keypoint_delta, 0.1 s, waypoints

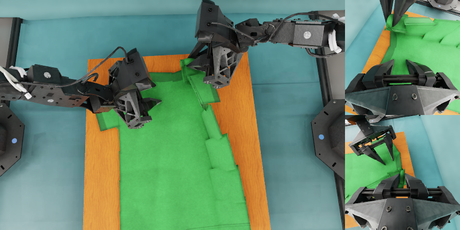R 38 640 313, -68 73 7, 12 1 99, 11. L -56 692 254, 66 71 25, 36 0 -93, 38. Camera 781, -1 96 28, 100 1 0

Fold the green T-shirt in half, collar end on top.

R484527496497497512495497490 L501501502503497497500496506
